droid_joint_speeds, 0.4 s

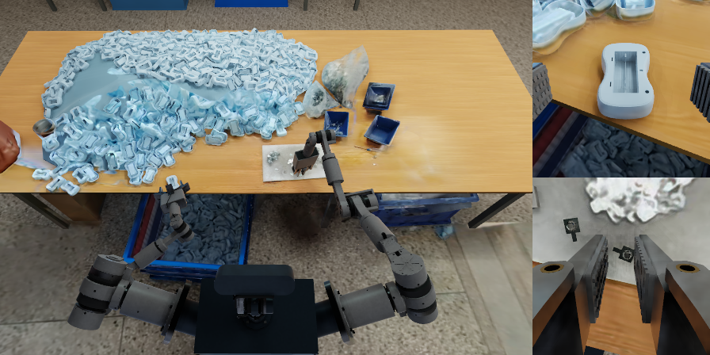R joints -34 96 103 -48 6 90 -7, 641 -174 31, 15 5 -99, 32 -95 0, 17. L joints 68 91 -58 -95 31 82 -73, 551 411 58, 78 32 -54, 38 -93 -1, 81. Camera -155 -27 1306, 52 1 -86, 1 -100 0

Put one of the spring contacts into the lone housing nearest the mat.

[-0.01, 0.01, 0.00, 0.02, 0.00, -0.02, 0.00, 0.78, 0.00, 0.00, 0.00, 0.00, 0.00, 0.00, 0.00, 0.00]
